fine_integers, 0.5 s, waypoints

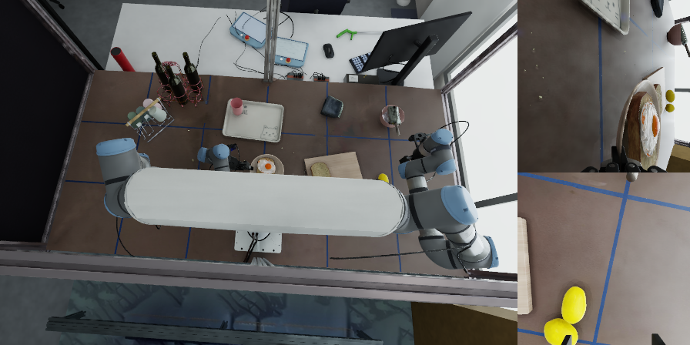R 362 -799 194, -10 -4 -99, 20 -98 2, 88. L 323 69 81, -1 -81 -58, -1 -58 81, 5. Camera -143 13 1584, 28 1 -96, 5 -100 1
36171,-79901,19377,30877,3156,-1602,8751,32303,6908,8116,21905,-200,-58,533

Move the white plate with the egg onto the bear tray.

36170,-79901,19377,30877,3155,-1603,8757,57717,8342,10632,21552,4568,2359,0
